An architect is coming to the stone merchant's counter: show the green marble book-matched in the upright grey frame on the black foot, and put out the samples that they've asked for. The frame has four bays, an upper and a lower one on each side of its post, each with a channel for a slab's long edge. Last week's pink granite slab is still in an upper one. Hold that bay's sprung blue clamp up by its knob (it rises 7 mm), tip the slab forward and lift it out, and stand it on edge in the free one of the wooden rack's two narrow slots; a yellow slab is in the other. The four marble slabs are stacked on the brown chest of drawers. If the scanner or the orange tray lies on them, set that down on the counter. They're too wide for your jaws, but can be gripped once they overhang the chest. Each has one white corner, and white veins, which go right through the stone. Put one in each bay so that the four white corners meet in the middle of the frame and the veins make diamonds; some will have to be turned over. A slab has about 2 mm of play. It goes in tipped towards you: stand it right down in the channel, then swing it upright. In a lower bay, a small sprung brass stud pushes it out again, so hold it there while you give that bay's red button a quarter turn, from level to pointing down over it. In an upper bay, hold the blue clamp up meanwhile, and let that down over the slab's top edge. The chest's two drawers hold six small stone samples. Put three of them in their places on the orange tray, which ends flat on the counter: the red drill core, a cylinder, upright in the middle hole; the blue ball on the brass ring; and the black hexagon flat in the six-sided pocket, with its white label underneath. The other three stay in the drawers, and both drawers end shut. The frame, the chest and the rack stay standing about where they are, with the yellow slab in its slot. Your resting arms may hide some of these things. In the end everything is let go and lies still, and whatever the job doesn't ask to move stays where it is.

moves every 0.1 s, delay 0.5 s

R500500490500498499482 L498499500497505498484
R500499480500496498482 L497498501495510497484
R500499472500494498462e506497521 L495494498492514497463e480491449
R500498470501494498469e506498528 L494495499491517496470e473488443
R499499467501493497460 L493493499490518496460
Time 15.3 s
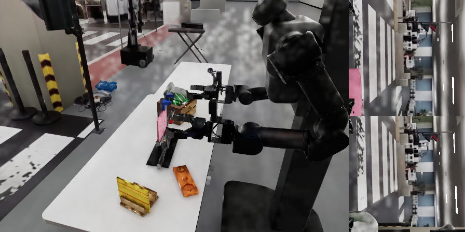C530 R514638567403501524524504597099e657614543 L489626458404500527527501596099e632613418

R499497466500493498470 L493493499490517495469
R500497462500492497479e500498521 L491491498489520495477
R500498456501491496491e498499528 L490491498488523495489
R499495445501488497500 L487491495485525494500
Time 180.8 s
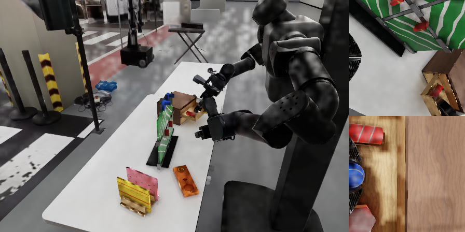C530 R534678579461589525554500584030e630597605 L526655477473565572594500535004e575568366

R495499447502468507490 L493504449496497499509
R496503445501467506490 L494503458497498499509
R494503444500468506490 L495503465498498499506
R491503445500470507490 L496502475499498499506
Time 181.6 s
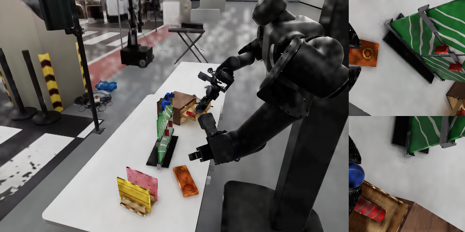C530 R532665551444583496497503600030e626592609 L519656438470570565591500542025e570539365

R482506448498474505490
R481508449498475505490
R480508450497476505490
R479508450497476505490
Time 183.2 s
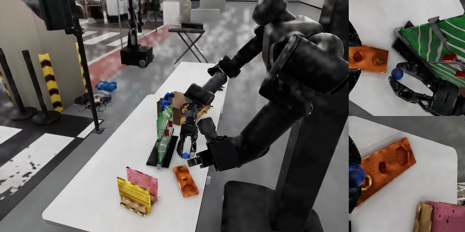C530 R511683466484567427402500522030e576606568 L518656432470570564590500543029e570538366

R496499502
R496498501
R496498501
R497499501
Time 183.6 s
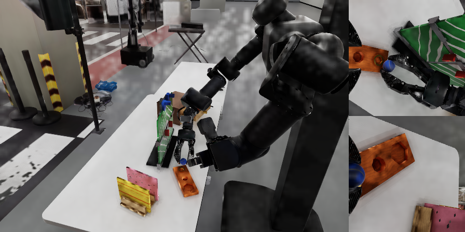C530 R509687462486567427402501520030e574606561 L518656432470570564590500543029e570538366

R498499501
hold
hold
hold
hold
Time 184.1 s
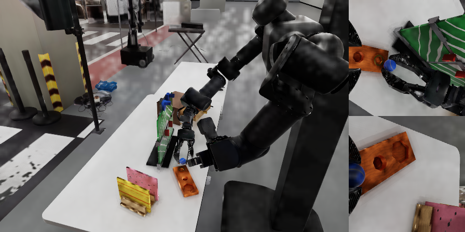C530 R508687462486567427402501520030e573606561 L518656432470570564590500543029e570538366

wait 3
R498504494
R497508488
R499510487
R501512491
R503513496
R503511498
R504509500
R505508502
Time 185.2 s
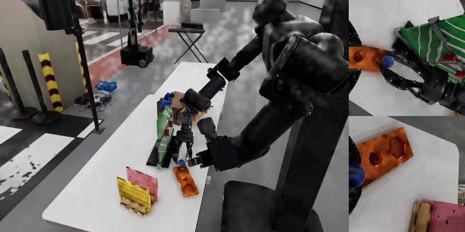C530 R506687460485567427402500520030e573606558 L518656432470570564590500543029e570538366

R505508503
R505508503
R505508503
R505508503
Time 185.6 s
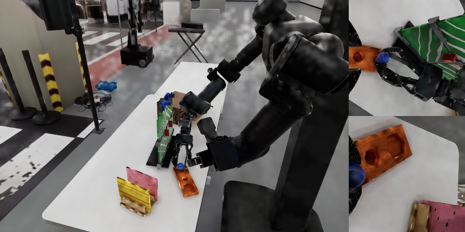C530 R505690457484566426402499520030e572606553 L518656432470570564590500543029e570538366

R505508503
R505508503
R505508503
R505508503
R505508503
R505508503
R505508503
R506508504
R507508504
R508507505
R508507505
R506507504
R505507504
R505507504
R505507503
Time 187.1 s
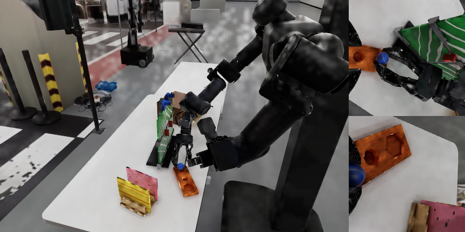C530 R505690457484566426402499520030e572606553 L518656432470570564590500543029e570538366

R505507503
R504506503
R504506503
R503505503
R503505503
R503505503
R503505503
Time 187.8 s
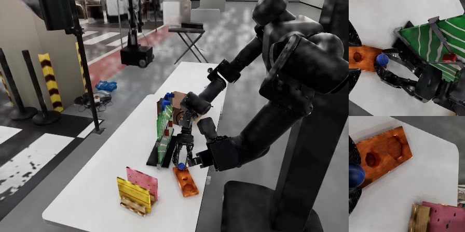C530 R506690457484566426402499520030e573606554 L518656432470570564590500543029e570538366

R503505503
R503505503
R503505503
R503505503
R503505503
R503505503
R503507503
R503510503
R503510503
R503505501
R503505501
R503505501
R503505502
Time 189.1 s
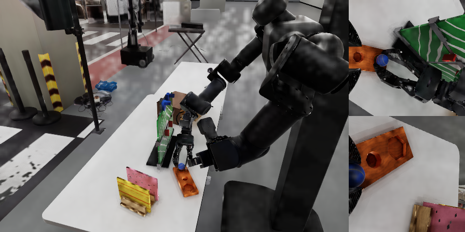C530 R506691458485566427402500520030e573606554 L518656432470570564590500543029e570538366

R503505502
R503505501
R503505501
R503505502
R503505502
R503505501
R503505501
R503505502
R503505502501500500505
R503505501
R503505501
R503505502
R503505502
R503505501501500499515
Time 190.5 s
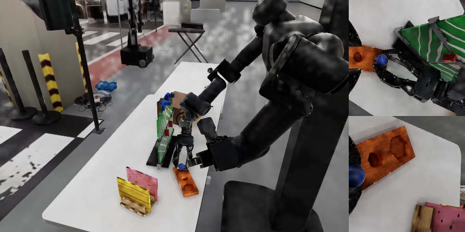C530 R506691458485566427402500520030e573606553 L518656432470570564590500543029e570538366

R503505501501500499515
R504503502501500499512
R504501502501500499505
R506492507
R506482512
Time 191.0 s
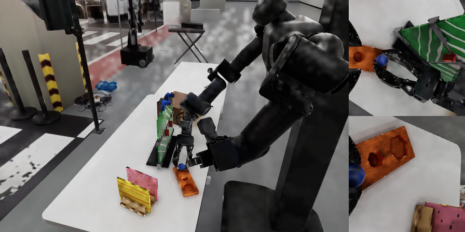C530 R506691458485566427402499520030e573606553 L518656432470570564590500543029e570538366

R507466521499501501500
R507452526498503502500
R508455537498508502500
R511461541499511502500
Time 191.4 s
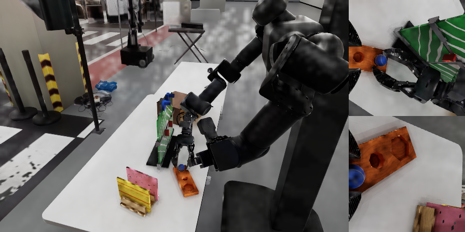C530 R507692459485567428402500520044e573606556 L518656432470570564590500543029e570538366

R515468545500516500500
R514469545500519500500
R513472546500523499500
R512475548500527498500
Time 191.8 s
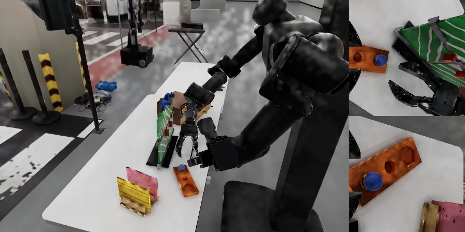C530 R512684469484569429403501523044e577605570 L518656432470570564590500543029e570538366

R512476549501529498494
R511477551502530498494
R509479552501532498495
R509482554501533497500
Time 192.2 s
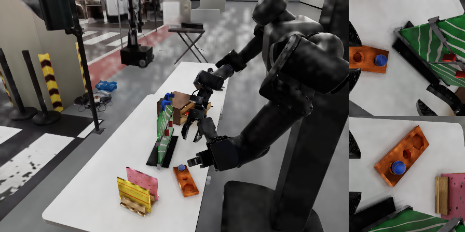C530 R518672492466571439413501549044e592603590 L518656432470570564590500543029e570538366

R508487554501533496500
R506489555501534497500
R503494553500534497500
R502499551499534497500
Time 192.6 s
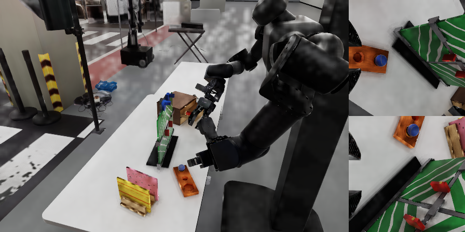C530 R523666514447575461442501581039e610604597 L518656432470570564590500543029e570538366

R498505549498534497500
R497509546498533496500
R496509539498528497500
R495507533498524498500
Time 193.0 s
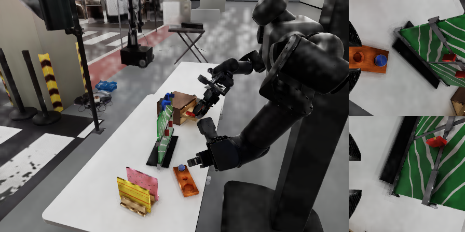C530 R528662537441580492486500599038e625606596 L518656432470570564590500543029e570538366

R496505525499518499500
R496502517499513500500
R497499509499507500500
R496497504499503501500
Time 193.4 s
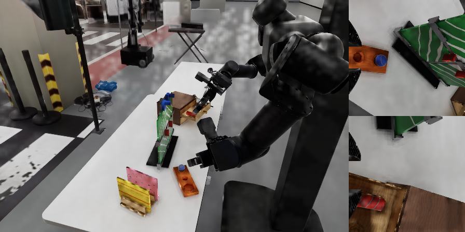C530 R528666557448584518532500595038e631610590 L518656432470570564590500543029e570538366

R495496502
R495496502
R496496502
R496496502
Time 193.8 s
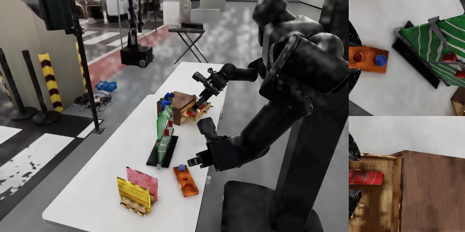C530 R528669565455585528551499586038e632613585 L518656432470570564590500543029e570538366

R497496500
R498497500
R498498500
hold
hold
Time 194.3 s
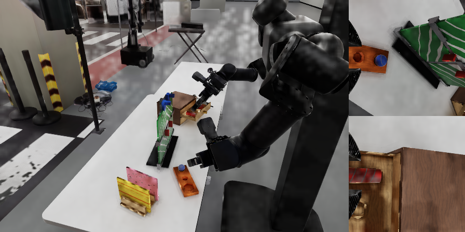C530 R528669566456585528552499585038e632613585 L518656432470570564590500543029e570538366

hold
hold
R498509502500501500500
R495518504500502500500
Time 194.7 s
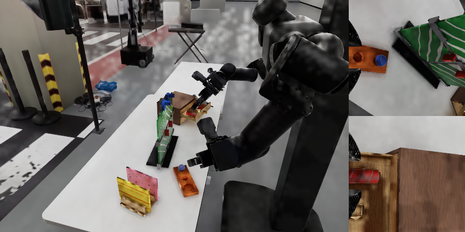C530 R527668566455585528553500585038e631613584 L518656432470570564590500543029e570538366

R496525504
R497526502500502499500
R499521501
R500516499
R501508500500499500462
R501504498500499500462
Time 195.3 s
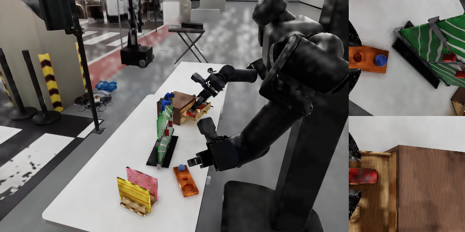C530 R526672567455585529554500584038e631614583 L518656432470570564590500543029e570538366

R502502499500500499473
R502502498500500499475
R501502498500499500475
R501502498500499500475
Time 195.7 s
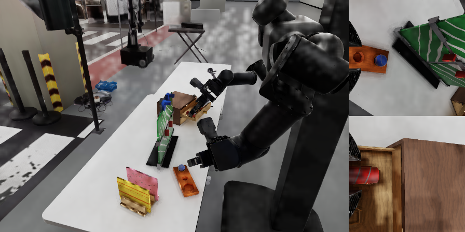C530 R525679568456585530556500583033e630615582 L518656432470570564590500543029e570538366

R502502498
R502502498
R502502498
R502501498
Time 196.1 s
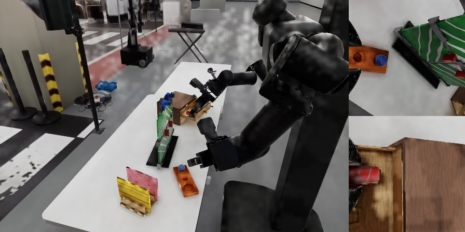C530 R525679568456585530556500583027e630615582 L518656432470570564590500543029e570538366

R501501498
R501502498
R501501499
R501501499
R501501499
R501501499
R501501499
R501501499
R501501499
R501501499500500500514
R501501499
hold
R499500500500500500495
R499500499499500500493
R499500499499500500494
hold
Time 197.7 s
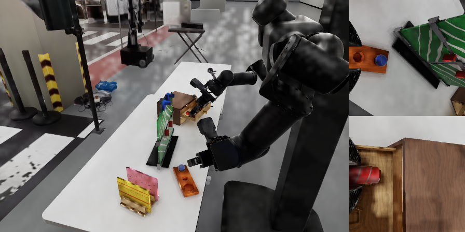C530 R525679568456584530556500583027e630615582 L518656432470570564590500543029e570538366

hold
hold
hold
R499497502
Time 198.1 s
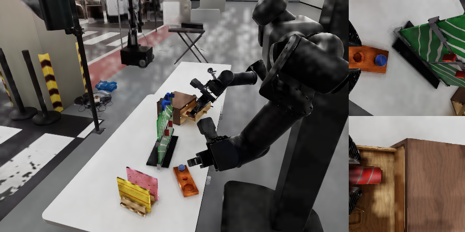C530 R525680568456585529555500583031e630615582 L518656432470570564590500543029e570538366

R499494502
R499494502501500500471
R497494503501500501471
R496495503500500501475
R496495503500501502475
R495495503501501502475
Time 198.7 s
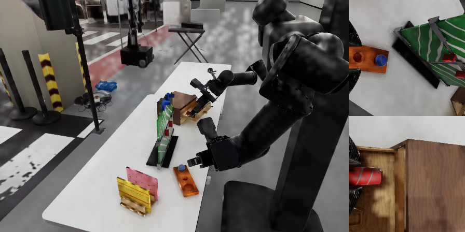C530 R526680567456585529555500583030e630615582 L518656432470570564590500543029e570538366

R495495503
R496495503
R496495503
R496495502
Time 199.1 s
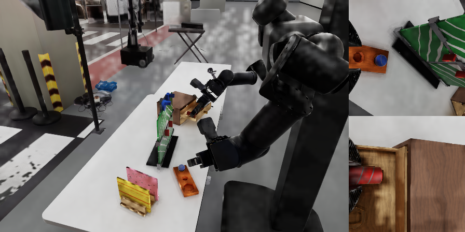C530 R526680567457586529555500584027e630615582 L518656432470570564590500543029e570538366

R496496502
R497497502
R499498501
hold
hold
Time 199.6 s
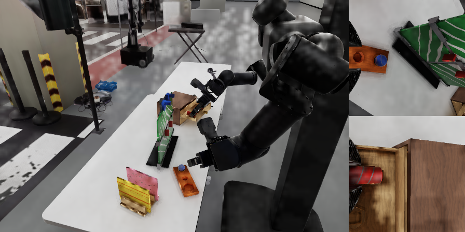C530 R526679567457585529555499583027e631615582 L518656432470570564590500543029e570538366

hold
hold
R500502501
R500503501
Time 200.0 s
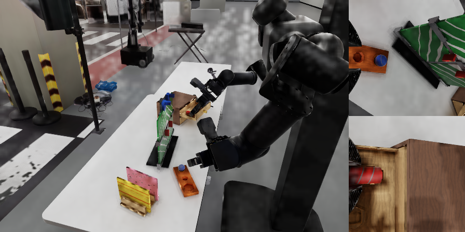C530 R526678567456585529555500583027e630615582 L518656432470570564590500543029e570538366

R501504500
R502505500
R502505499
R503504499
R503503499
R503503499
R503503499
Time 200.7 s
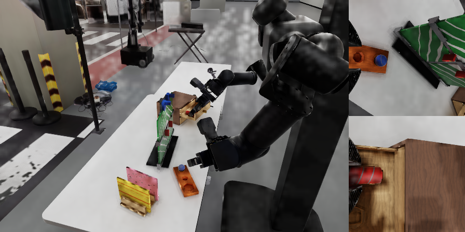C530 R525679568455584530556500583027e630615582 L518656432470570564590500543029e570538366

R503503499
R502503499
R502502500
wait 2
R500500500500500500514
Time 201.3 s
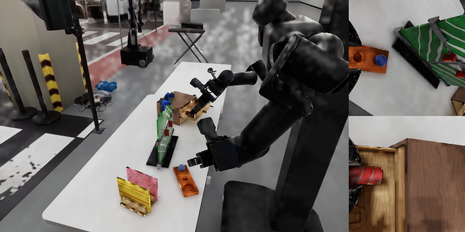C530 R525679568455584530556500583027e630615582 L518656432470570564590500543029e570538366

R500500500500500500509
R500501500500500499506
R501502499
hold
R501501498
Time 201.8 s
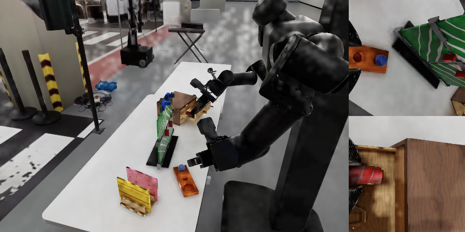C530 R525679568456585530556500583027e630615582 L518656432470570564590500543029e570538366

hold
hold
hold
hold
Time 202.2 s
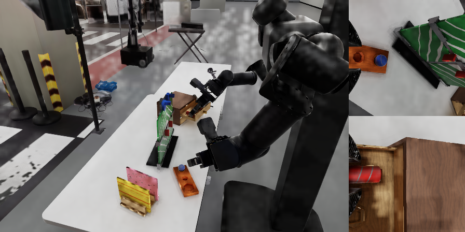C530 R525679568456585530556500583034e630615582 L518656432470570564590500543029e570538366

hold
R499498500
R498496500
R497496500
R498497500
R499499501
R499499501
hold
R499499501500500501466
R499499501500500501466
